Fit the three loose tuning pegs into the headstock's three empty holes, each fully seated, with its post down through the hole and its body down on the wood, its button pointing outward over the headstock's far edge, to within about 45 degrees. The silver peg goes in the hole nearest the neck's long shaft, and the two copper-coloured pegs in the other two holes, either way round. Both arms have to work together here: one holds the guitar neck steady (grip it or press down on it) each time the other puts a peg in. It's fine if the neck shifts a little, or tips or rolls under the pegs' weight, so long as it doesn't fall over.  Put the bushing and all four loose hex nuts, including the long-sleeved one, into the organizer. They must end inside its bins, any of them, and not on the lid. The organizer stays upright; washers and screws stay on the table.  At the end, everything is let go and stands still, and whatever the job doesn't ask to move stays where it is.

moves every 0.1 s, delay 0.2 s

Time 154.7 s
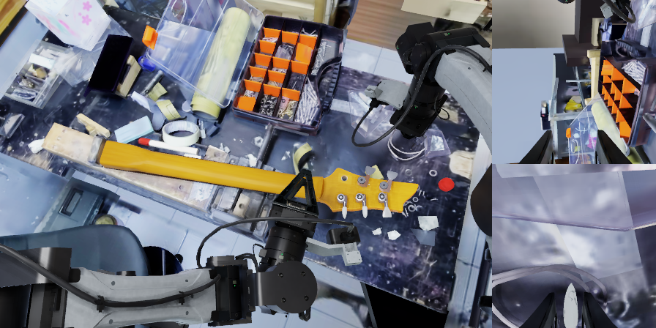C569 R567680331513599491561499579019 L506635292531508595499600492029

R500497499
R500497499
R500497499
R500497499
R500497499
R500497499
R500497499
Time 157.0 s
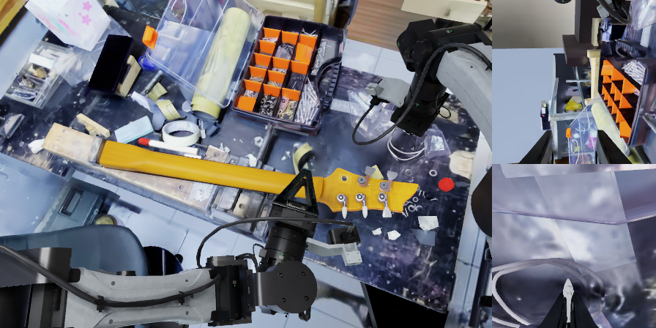C569 R567679331513599492562498579005 L506635292531508595499600492029

hold
hold
R497488501
R494474502
R492468499501508501496
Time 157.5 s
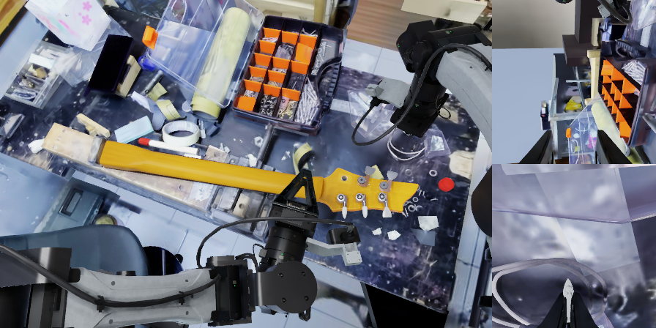C569 R567679331513599491562498579005 L506635292531508595499600492029

R492472494501516502496
R490484484499522502496
R488482483500525503496
R486477486502526504496
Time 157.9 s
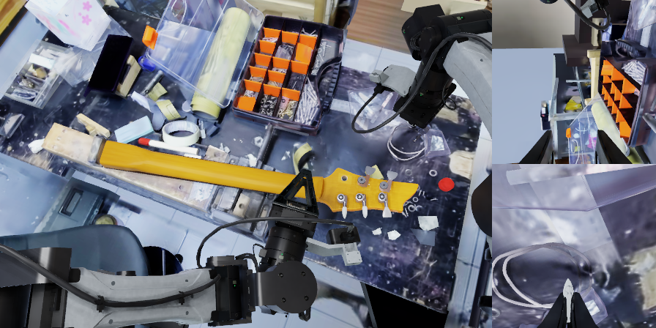C569 R566672332513599494569496572005 L506635292531508595499600492029

R485475490504527505496
R486477490503528505496
R486480489503528505496
R485481489502528505496
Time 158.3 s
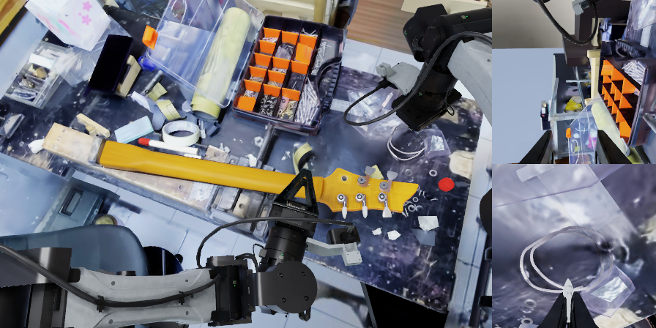C569 R564668328510599492583497556005 L506635292531508595499600492029

R485481489502528505496
R485480492503528506496
R485481491502528506496
R485481492502528506496
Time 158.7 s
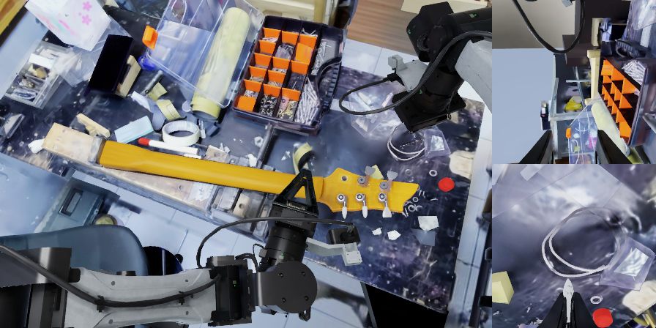C569 R561663324504600491596499528005 L506635292531508595499600492029

R485482493502528506496
R484483492501528506496
R485483492501528506496
R485483493501528506496
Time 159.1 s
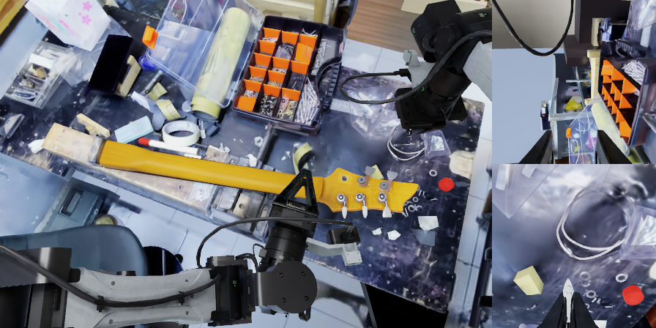C569 R558658320498600491600502501005 L506635292531508595499600492029

R485483493501528505496
R485483493500528505496
R485484493500528505496
R486485493499528506496
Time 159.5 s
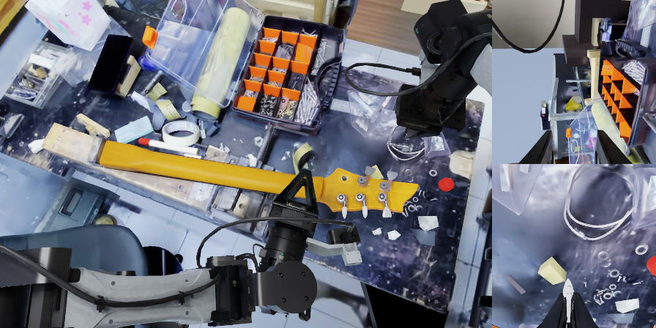C569 R556655317493599492597505477005 L506635292531508595499600492029

R486485492499528506496
R486485493499528505496
R486485492499528505496
R485485493498528505496
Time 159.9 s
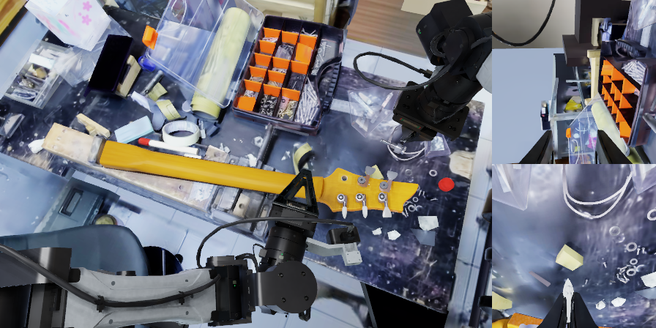C569 R552652314488599492587507451005 L506635292531508595499600492029

R486486493498528505496
R486486493497528504496
R487487491497528504496
R487487492497528503496
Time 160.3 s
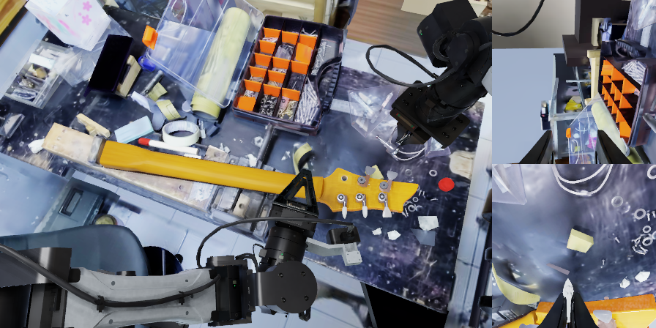C569 R549648311482598494568508427005 L506635292531508595499600492029

R487487491496528503496
R488488493496526503496 L515502499500500500508
R489490493496525502496 L530504498500500500508
R491492493496521502496 L538505498500500500505
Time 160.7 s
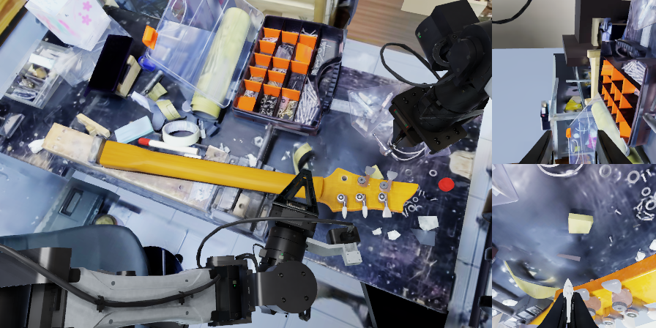C569 R546646309480598495548505413005 L506635292531508595499600492029

R491492493497520502496 L543506497
R491491492497520502496 L543505496
R492491493497518501496 L540505497
R491491494497518501496 L537505497
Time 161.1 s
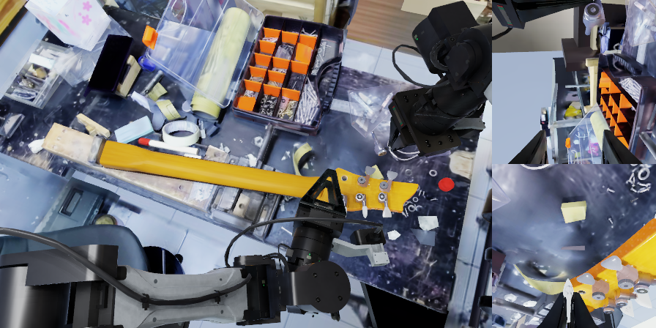C569 R543644307478597495527502404005 L515636292531509595497600492037

R492492495497517501496 L531506498
R493493494497515501496 L528507498
R494493494497513501496 L523508498
R495494495498509501496 L514509503
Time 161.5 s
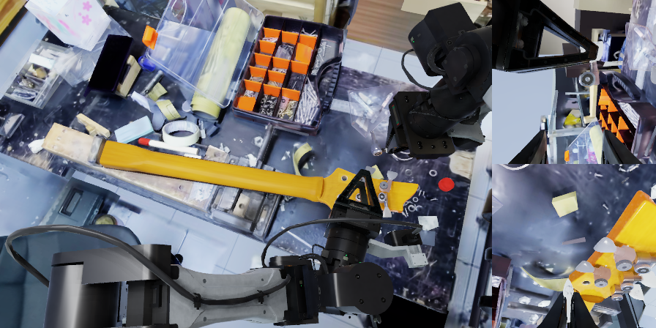C569 R541643306477597496510498400005 L528637291532508594499600492037

R496495495499505501496 L507509507
R497495496 L503508510
R497495496 L503508511500498501500
R497496497 L504507512
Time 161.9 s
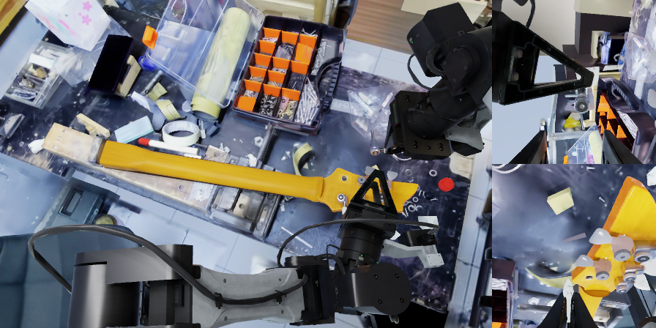C569 R540642305476597496499496400005 L533638291532508594499600492037

R497496497 L505506511
R497496497 L507505510
R498498498 L507504507
L507504505
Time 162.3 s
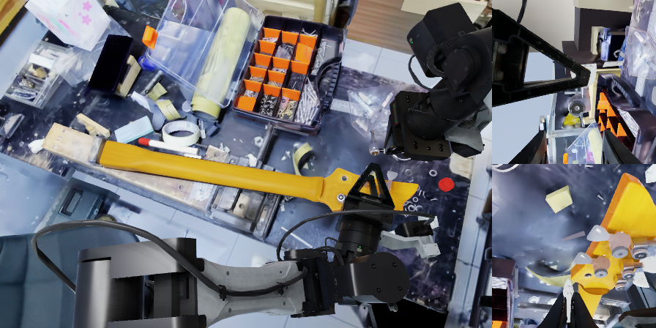C569 R540641305476597497498496400005 L533639295530508595499600492037

L506505502
L506505502
L506505502
L505505502
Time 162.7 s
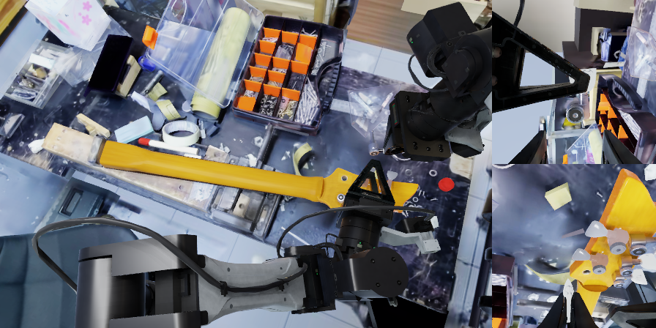C569 R539641304476597497498496400005 L533638296530508595499600492037

L504504501
L502502501
hold
hold
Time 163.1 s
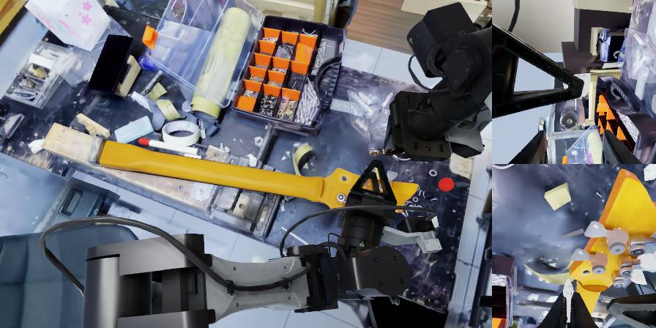C569 R539641304476597497498496400005 L534640296531508595499600492037

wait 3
L500500503
L501499506
L501498506
L501499506
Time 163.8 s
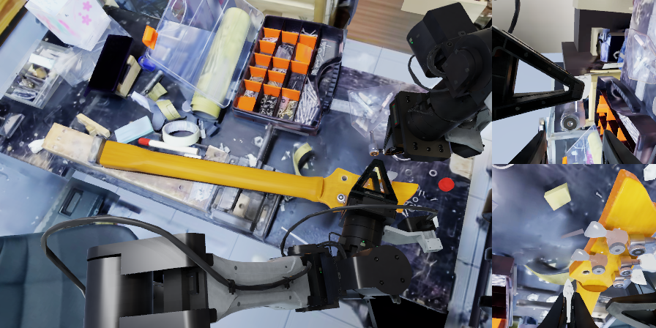C569 R539641304476597497498496400005 L534640297531508595499600492037

L501500505
L501501507
L501501508
L501500506
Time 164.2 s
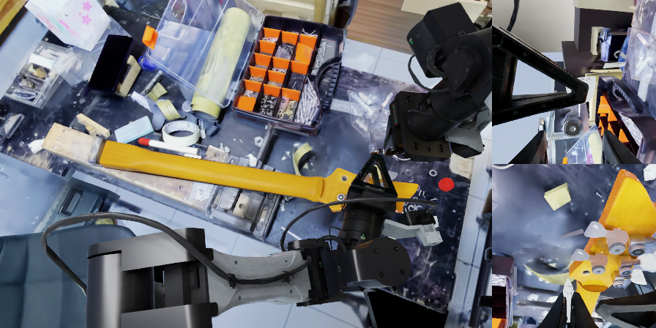C569 R539641304476597497498496400005 L534639299530508595499600492037

L501500505
L501500505
L501501507
L501501509
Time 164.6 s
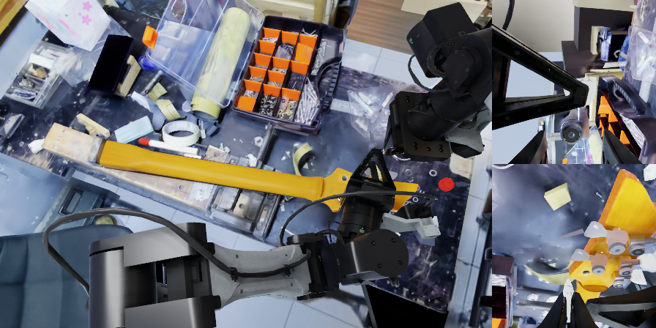C569 R539641304476597497498496400005 L534640301530508595499600492037

L502501508
L502500504
L502499501
hold
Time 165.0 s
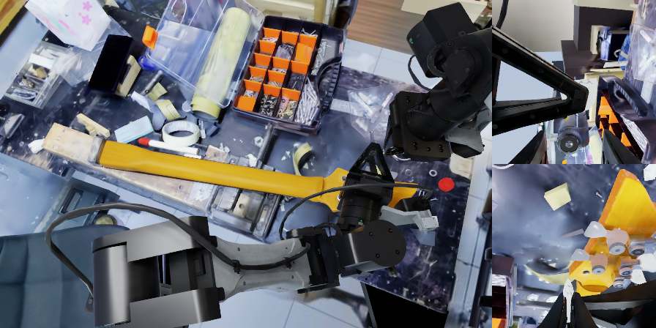C569 R539641304476597497498496400005 L534640304530508595498600492037

hold
L501499499500501499473
L500499499500500499473
L500500500500500499486
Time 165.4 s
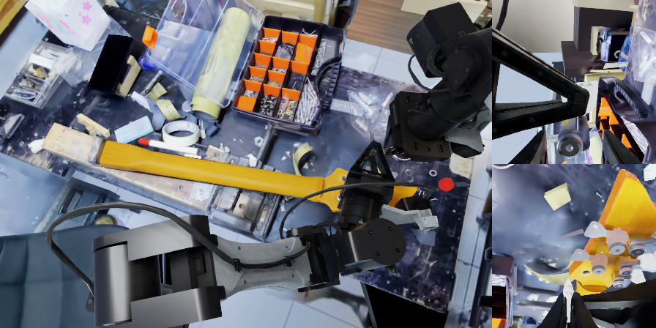C569 R539641304476597497498496400005 L535640304530508595499600492031

L500499500500500499491
L500499500500500499491
L500499500500500499491
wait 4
R501500500500500499520
R501500500500500499520
R500500500500500500515
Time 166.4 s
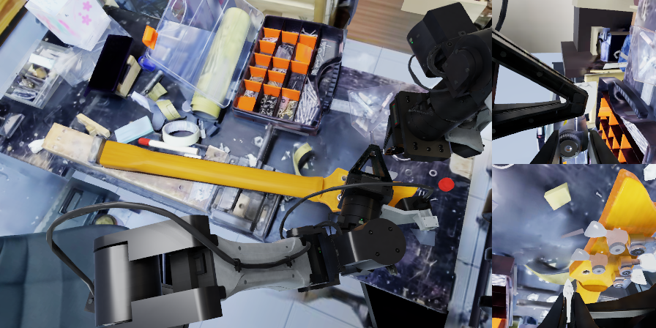C569 R539641304476597497498496400007 L535641304530508595498600492020

hold
hold
hold
R515497501
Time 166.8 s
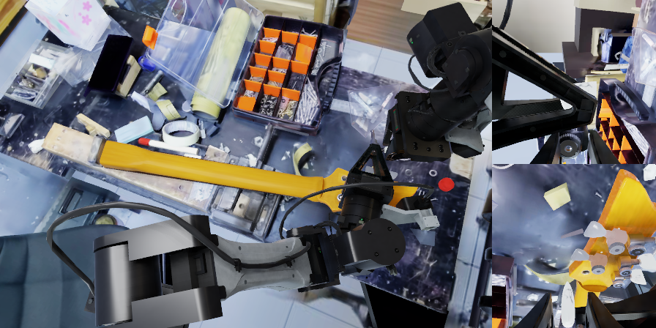C569 R539641304476597497498496400023 L535640304531508595500600492020

R529493502
R535491502
R534492500506497501525
R524494497513492503525
R514496494519488505514
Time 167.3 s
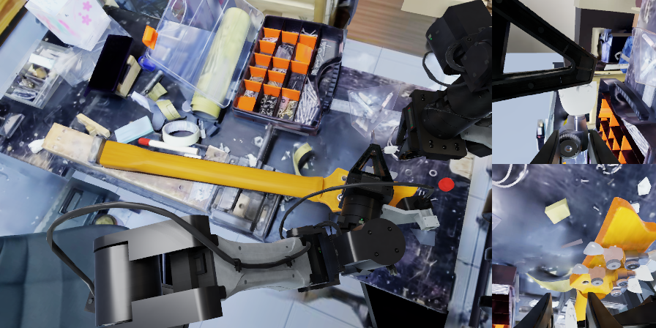C569 R546641304476597495497494400029 L535640304531508595500600492020

R509495499525487507500
R506495506528486508500
R505497509529486508500
R504497511530486508500
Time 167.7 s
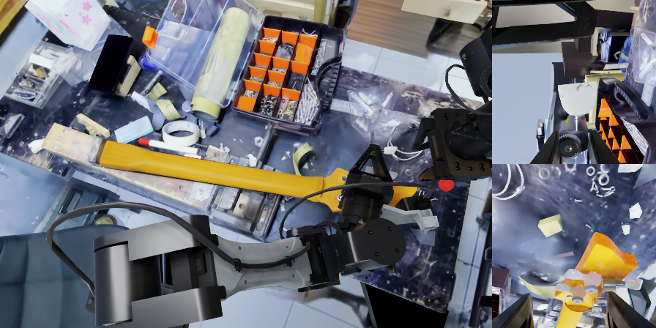C569 R552642299473596501505502400049 L535640304531508595499600492020

R504497511530486509500
R504495512531485509500 L498500498495497496490
R503494512532485509500 L497501496489495492490
R503493511532485508500 L495500496484492488490
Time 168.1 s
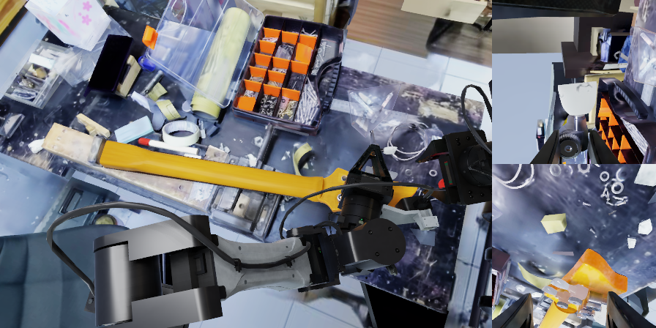C569 R554646294465592516515522404049 L535640304531508595499600492020

R502492510532485508500 L491495498482489485490
R502490511533484508500 L488493498481487484490
R502490510533484508500 L485495499481486484490
R502489509533484507500 L483499498481486486490
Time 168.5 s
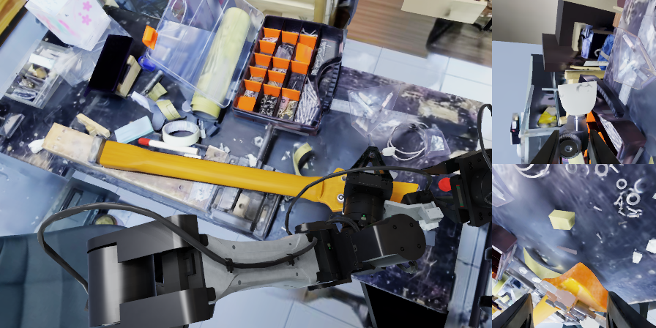C569 R556650291453583531524546414049 L535642304526520594510597476020

R502489508534484507500 L482502498480487487490
R502488507534483507500 L483502496480488486490
R503487506535483507500 L484500496480488486490
R503486506535483507500 L484499497480488485490
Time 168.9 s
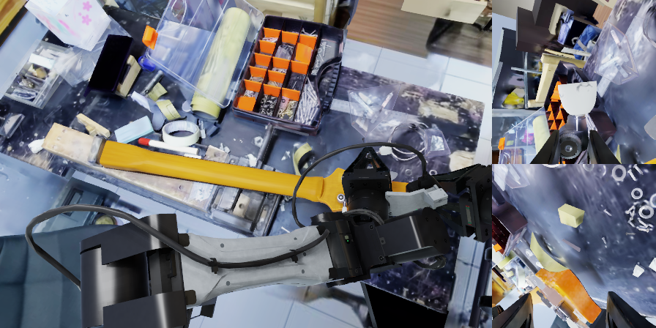C569 R558653289443571541528564429049 L534642303519535592528588461020

R502486504536483506500 L485497497479488485490
R502486503536483506500 L485497496479488485490
R502488501535483506500 L486496496479489485490
R503490499534483506500 L487496495480489485490
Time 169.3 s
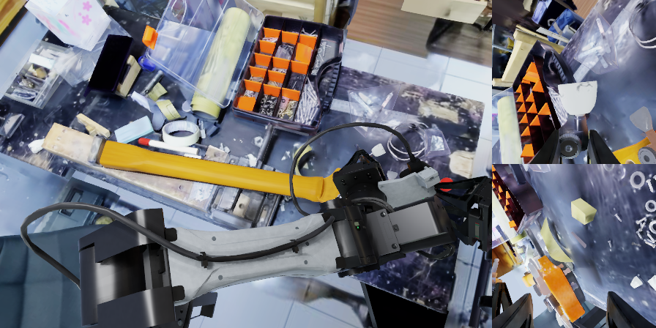C569 R560655287432555548529581448049 L531644303514550585545574449020

R503491497534483506500 L487495495480489485490
R501490497534483506500 L489494494480489485490
R500490498534484506500 L489493494480489485490
R494490501528487504500 L490492494480489485490
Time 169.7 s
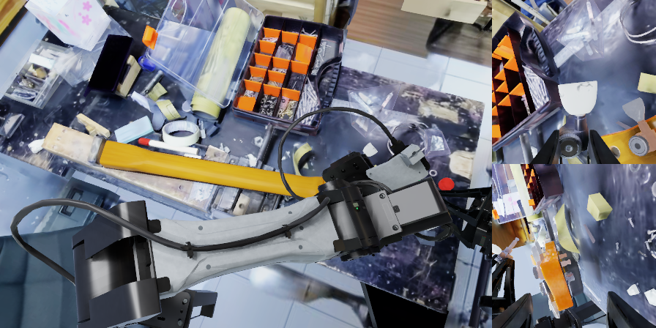C569 R561657286422538550527592471049 L529645302513565575560555442020

R490491504522491502500 L490492494480489485490
R484491509517495501500 L491492494480490485490
R480492514513496501500 L491492493480490485490
R480493517510498501500 L492492493480490484490
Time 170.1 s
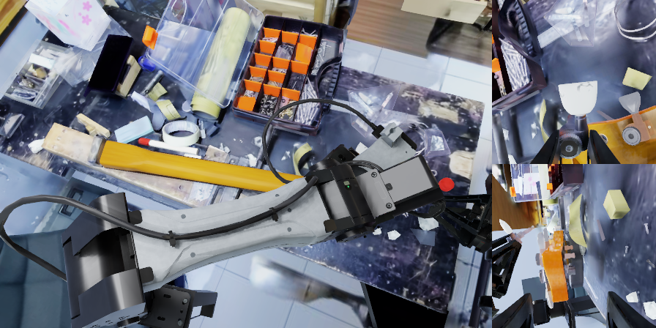C569 R560658285416527548525596490049 L527645302515576563574533441020

R485492521509500500500 L493492492480490484490
R487492522508502499500 L493493492480490484490
R488493521508502499500 L492495491481491486490
R492493517507502499500 L493497492486494490490
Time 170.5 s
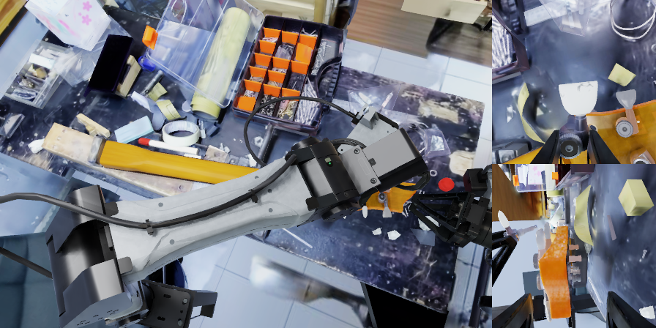C569 R552659287414523545523597494049 L525644302521585549584510447020

R498493513507503499500 L492499491485494491490
R502492510507503499500 L491500491484494490490
R502493507506502499500 L492502492485494490490
R501495505506501499500 L494503493487495491490
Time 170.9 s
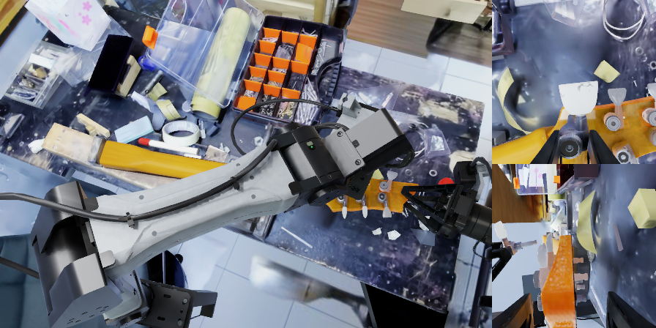C569 R549659290414523546523597495049 L524644301528588538589491454020

R501495504505500499500 L499500493492498493490
R500496503505500499500 L502500493496500495490
R500496502504500499500 L502501495499501497490
R500498502 L502502495
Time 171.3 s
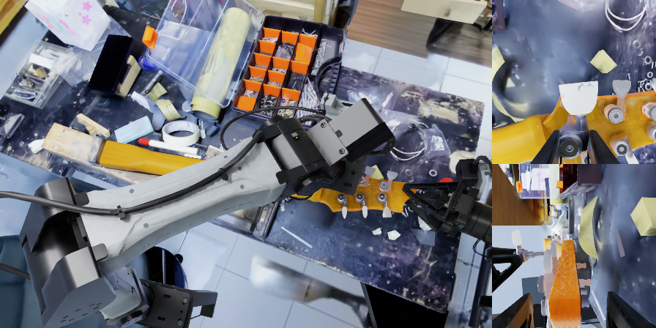C569 R549658291415522548523597496049 L522646300532590529590480462020

L502503496
L501502497
L500502497
L500501497
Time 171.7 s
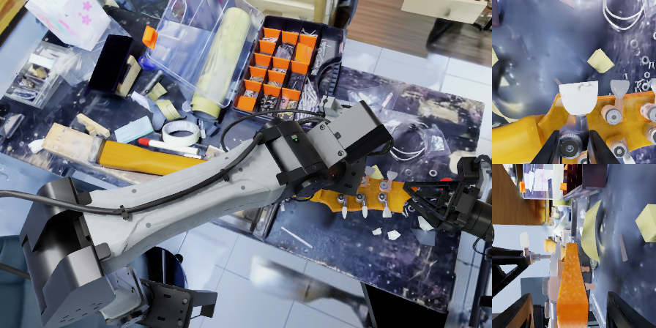C569 R550657292415521549524597500049 L523647300534590528590478463020

L499501497
L499500497
L499501497
L499500497
